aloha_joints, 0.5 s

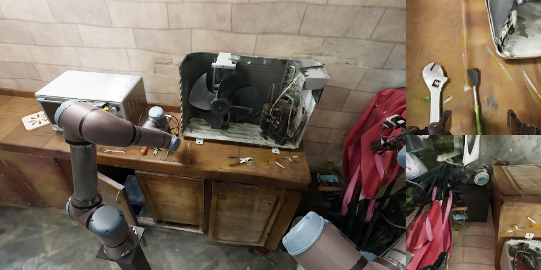R joints 45 -128 111 -95 -70 -42, 371 -535 422, 49 -1 -87, -1 100 -2, 88. L joints 71 -70 116 -153 -86 167, 605 430 60, 29 -2 -96, -8 -100 0, 76. Camera -341 33 1069, 71 14 -69, 19 -98 0
[1.239, -1.227, 2.031, -2.672, -1.502, 2.920, 0.87, 0.779, -2.226, 1.934, -1.658, -1.229, -0.734, 1.00]

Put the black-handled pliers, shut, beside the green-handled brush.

[1.240, -1.231, 2.025, -2.664, -1.505, 2.923, 0.99, 0.779, -2.226, 1.934, -1.658, -1.229, -0.734, 1.00]
